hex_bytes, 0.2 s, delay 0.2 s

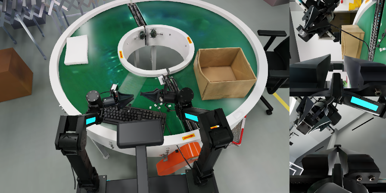R -22 665 471, -99 -16 4, 7 -65 -75, 4. L -88 740 507, 97 0 25, 0 100 1, 25. Camera 961, -2 82 57, 100 3 0

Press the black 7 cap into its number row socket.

7EA7617E885C82DC11FFF80280387C8148C28D6B3B
